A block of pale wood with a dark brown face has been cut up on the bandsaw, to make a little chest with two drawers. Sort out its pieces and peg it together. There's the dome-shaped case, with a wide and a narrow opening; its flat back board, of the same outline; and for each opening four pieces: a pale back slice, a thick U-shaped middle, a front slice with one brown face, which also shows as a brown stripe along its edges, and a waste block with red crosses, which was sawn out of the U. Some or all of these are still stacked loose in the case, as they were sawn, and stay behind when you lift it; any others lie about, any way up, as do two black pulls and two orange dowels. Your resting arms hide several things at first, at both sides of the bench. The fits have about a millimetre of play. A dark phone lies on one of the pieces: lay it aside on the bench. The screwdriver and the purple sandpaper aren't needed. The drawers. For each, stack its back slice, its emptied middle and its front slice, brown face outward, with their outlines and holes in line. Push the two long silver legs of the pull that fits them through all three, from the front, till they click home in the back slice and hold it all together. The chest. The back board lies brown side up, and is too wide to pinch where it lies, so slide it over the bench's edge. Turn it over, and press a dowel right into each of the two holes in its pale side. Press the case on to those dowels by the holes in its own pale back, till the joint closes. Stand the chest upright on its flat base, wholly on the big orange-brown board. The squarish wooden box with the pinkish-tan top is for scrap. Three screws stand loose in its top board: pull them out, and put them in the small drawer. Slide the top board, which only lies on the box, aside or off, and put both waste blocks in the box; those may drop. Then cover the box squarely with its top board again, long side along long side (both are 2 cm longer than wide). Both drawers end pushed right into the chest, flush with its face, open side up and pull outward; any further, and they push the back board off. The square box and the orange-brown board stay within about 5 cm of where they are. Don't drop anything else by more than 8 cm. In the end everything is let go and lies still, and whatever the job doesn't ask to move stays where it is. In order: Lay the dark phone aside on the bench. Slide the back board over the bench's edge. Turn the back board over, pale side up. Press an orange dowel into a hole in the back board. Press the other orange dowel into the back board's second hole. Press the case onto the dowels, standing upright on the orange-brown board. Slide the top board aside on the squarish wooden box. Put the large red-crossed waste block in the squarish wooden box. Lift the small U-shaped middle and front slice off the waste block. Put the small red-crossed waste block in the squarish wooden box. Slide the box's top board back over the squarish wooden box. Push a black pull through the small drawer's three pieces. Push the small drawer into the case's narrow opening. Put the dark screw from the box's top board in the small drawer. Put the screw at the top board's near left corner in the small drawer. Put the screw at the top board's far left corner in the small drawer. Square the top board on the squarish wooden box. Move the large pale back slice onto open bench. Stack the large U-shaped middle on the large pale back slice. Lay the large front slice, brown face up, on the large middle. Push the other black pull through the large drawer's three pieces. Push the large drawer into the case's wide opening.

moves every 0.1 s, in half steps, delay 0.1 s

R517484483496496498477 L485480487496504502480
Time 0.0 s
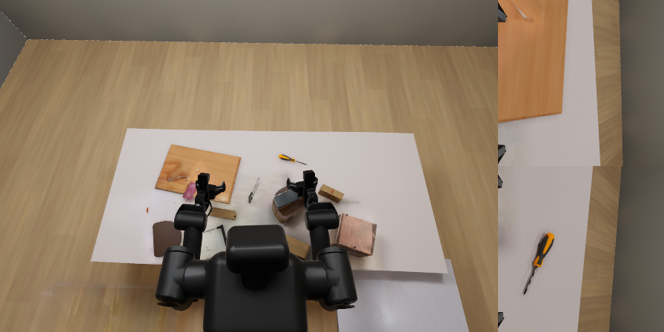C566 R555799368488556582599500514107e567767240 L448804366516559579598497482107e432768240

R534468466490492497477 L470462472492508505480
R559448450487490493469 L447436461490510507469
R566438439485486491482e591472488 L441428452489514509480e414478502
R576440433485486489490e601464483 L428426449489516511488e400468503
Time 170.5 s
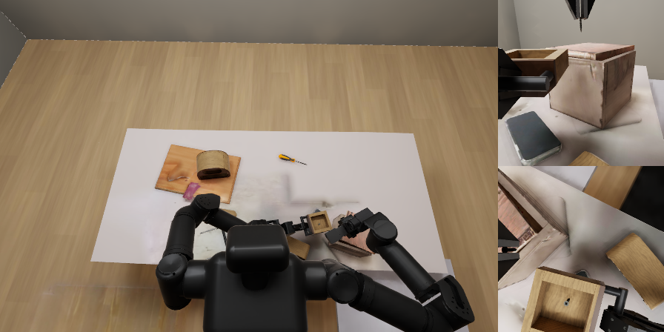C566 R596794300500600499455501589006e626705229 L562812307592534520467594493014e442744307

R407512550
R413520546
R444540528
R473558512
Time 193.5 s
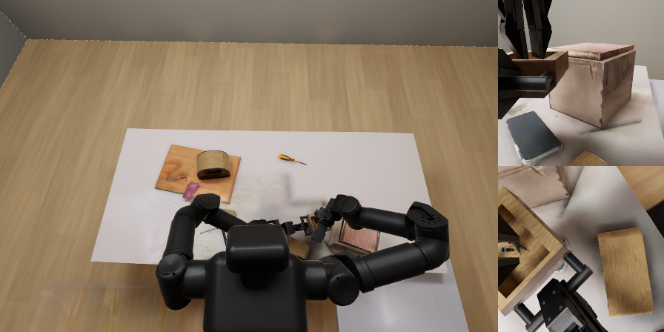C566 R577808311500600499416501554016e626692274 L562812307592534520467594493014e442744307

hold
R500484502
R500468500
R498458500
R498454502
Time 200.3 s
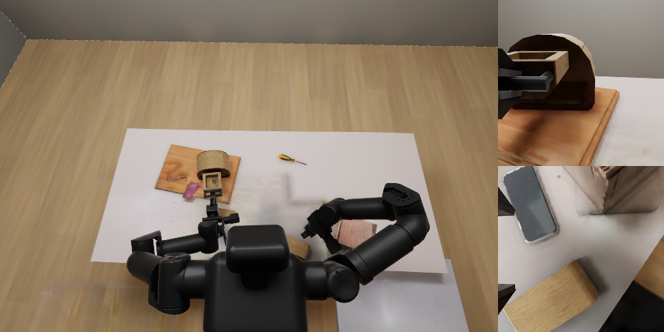C566 R563815301500600501416500446068e614695295 L447814349491532594503595468014e396750268

R389538489498492500500
R387538496500492500500
R387538494498494500500
R387538494500494502500
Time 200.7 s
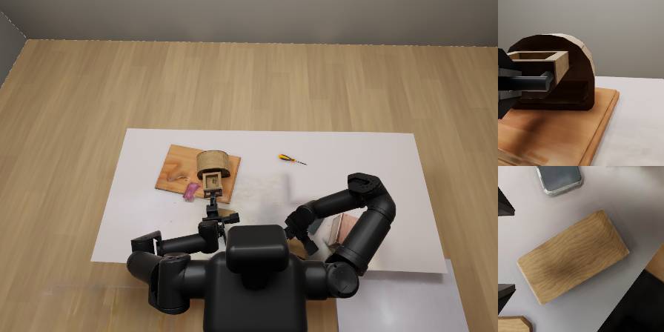C566 R541822300501600500418500443068e597705310 L447814350491532594503595468014e396750268

R387536496500494502500
R387536494500494500500
R390536497
R393534495500494500500
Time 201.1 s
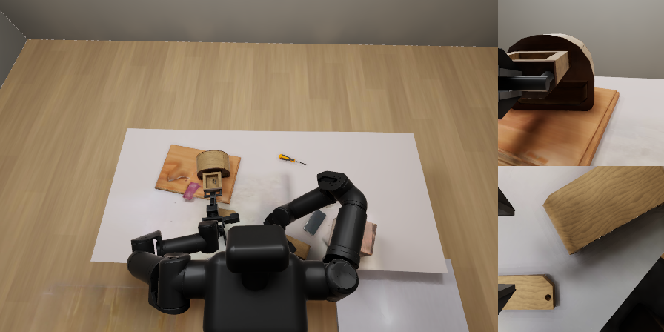C566 R521828299500600500420500440068e579714317 L447814350491532594503595468014e396750268

R416528498 Le501496512
R434520498 Le501496512
R468512500e483528491 L500498502
R488504501e503518492
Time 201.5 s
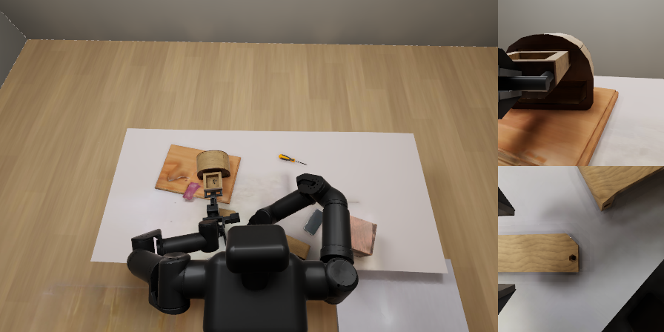C566 R503834298500600500422500438068e562722318 L447815350491533594503595468014e396750270

hold
hold
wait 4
L499496508
L497494516502498502490
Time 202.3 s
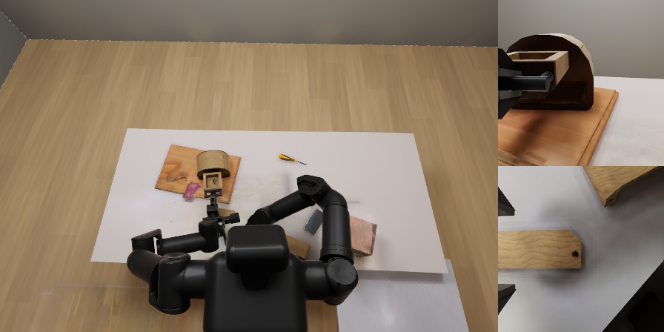C566 R502834298500600500422500438068e563724317 L447815350491532594503595468014e396750270

L497494522
L499496520
L501496514
L501498514
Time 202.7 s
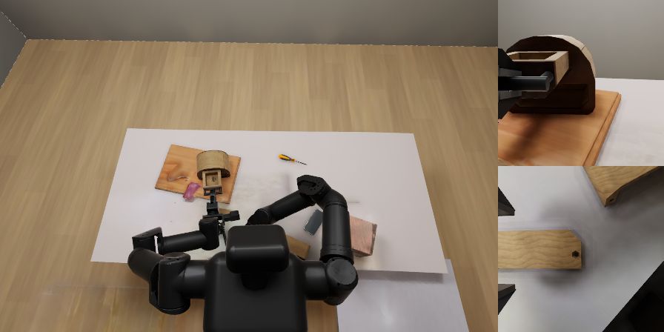C566 R502834298500600500422500438068e563724317 L446814352490532594502595468014e396750271

L501500518
L501498518
L499498516
L501500512
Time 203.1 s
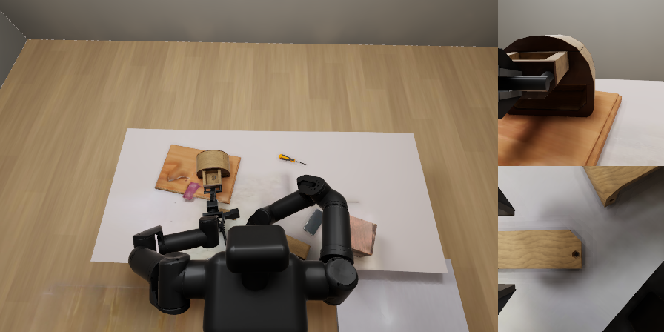C566 R502834298500600500422500438068e563724317 L446814355490532594502595469014e397750273

L500500506
hold
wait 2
L497498520500504498490
L495498538500506498490
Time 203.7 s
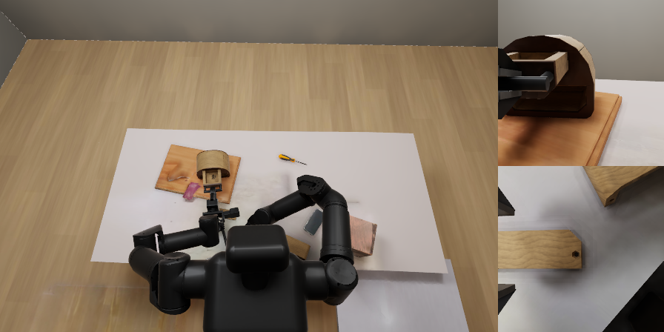C566 R502834298500600500422500438068e563724317 L446815357490532594503595468014e397750274

L493496545
L495498542
L499498542
L497496542
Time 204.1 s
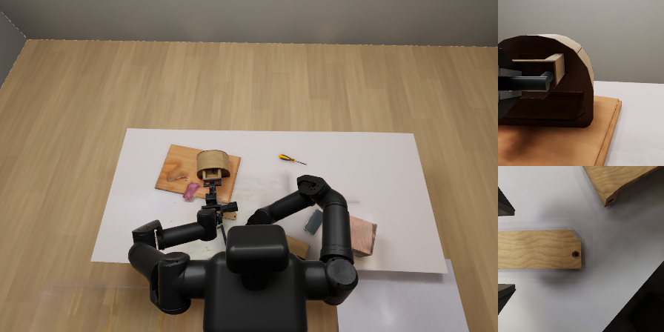C566 R502834298500600500422500438068e563724317 L445815365492532594502595468014e397748277

L500496526
L499498522
L500500524
L500498526
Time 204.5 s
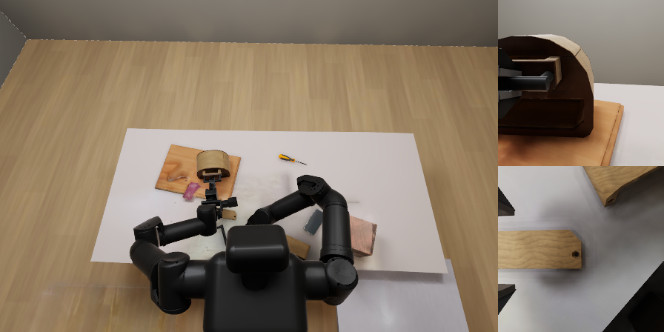C566 R502834298500600500422500438068e563724317 L444815371492532594502595468014e398747280

L501498514
L501498512
L501498514
L501498514
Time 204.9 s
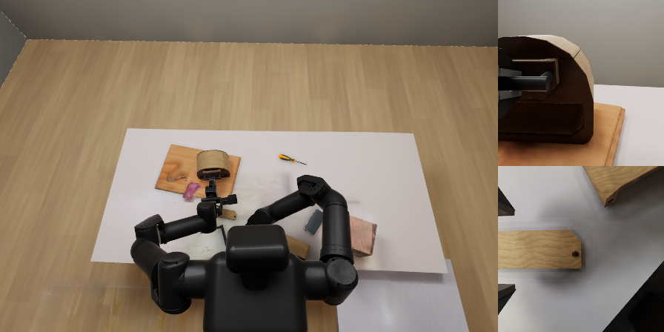C566 R502834298500600500422500438068e563724317 L444814374492532595502595468014e399747282

L501498514
L501498516
L501498514
L501498508
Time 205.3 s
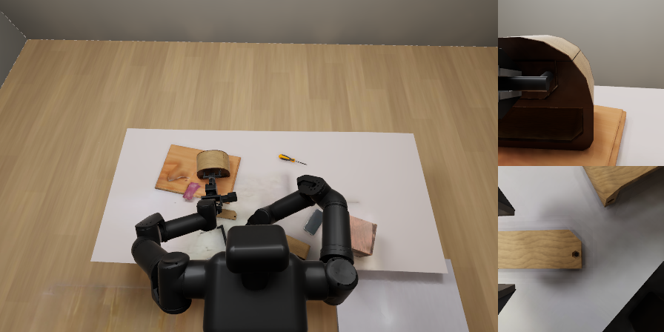C566 R502834298500600500422500438068e563724317 L444814376492532595502595468014e400747283

hold
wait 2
L502500502500502500514
L502500502500502500512
L500500500500500500510
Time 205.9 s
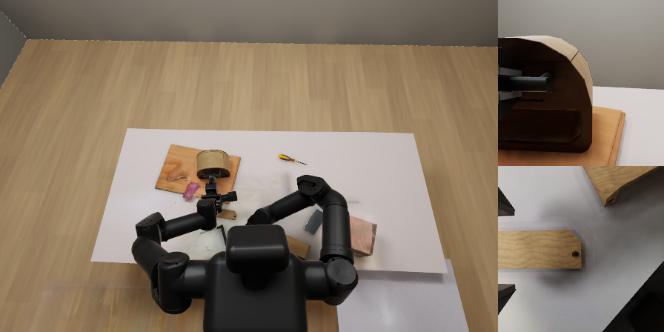C566 R502834298500600500422500438068e563724317 L444814377493531595502595469019e400747283

L498502498
L498502496
L498502496
L498504496
L498504498
L498504498
L498504496
L500504496
L500504496
L498504496
L498504496
L500504496
L500504496
L498504496
L498504496
L500504496
L500504496
L498504496
L498504496
L500504496
L500504496
L498504496
L498504496
L500504496
L500504496
L498504496
L498504496
L500504496
L500504496
R500516500 L498504496
R500530500 L498504496
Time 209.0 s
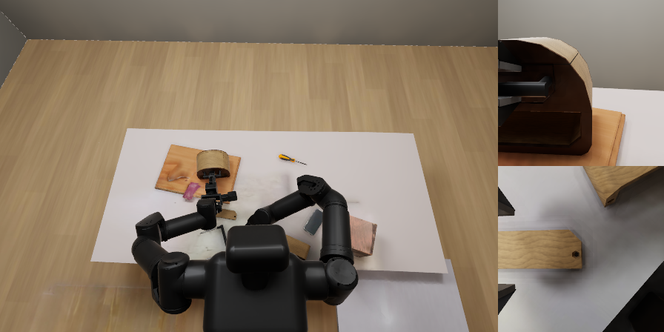C566 R502834298500600500422500438068e563724317 L444814378493531595502595469025e400747283

R500524496 L500504496
R500522494e509530483 L500504496
R500524496e513534481 L498504496
R500522494 L498504496
